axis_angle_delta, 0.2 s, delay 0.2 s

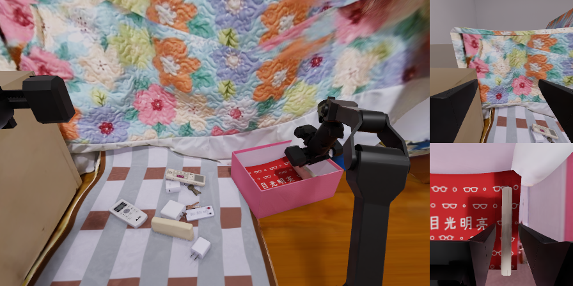R 488 -344 78, 31 10 -94, 31 -95 0, 32. L 246 271 445, 100 9 4, 9 -100 -1, 86. Camera -121 -22 569, 84 -2 -55, -3 -100 0

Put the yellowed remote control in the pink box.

right position: -0.1 0.0 1.6; gripper: 2.9
left position: 0.4 0.0 -0.3; rotation: -0.33 0.92 -0.23 1.0
